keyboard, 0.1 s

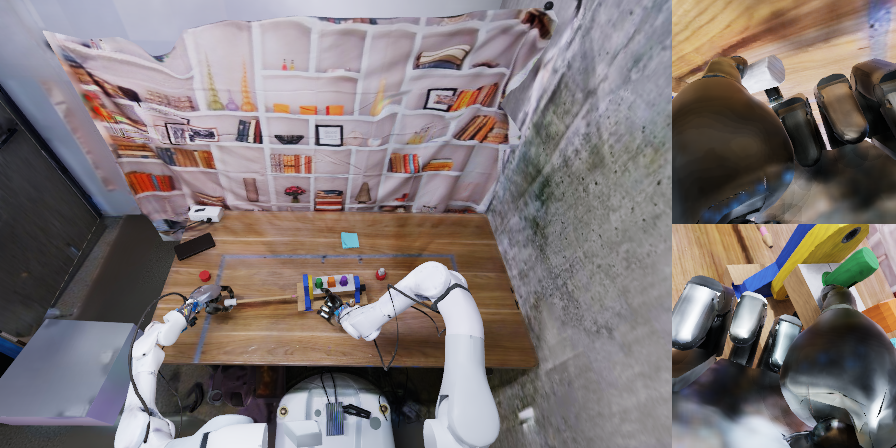R -29 1190 606, -44 13 89, -2 -99 13, 27, tips 43 -149 238, 44 -186 237, 36 -146 143, 59 -145 137, 72 -151 119. L -382 1221 575, 49 87 7, -14 0 99, 20, tips -42 158 222, -42 191 221, -21 159 126, 2 160 127, 18 171 111. Camera 1289, 1 78 62, 100 -2 0

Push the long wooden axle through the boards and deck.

R> x27 L> r2 w1 x20
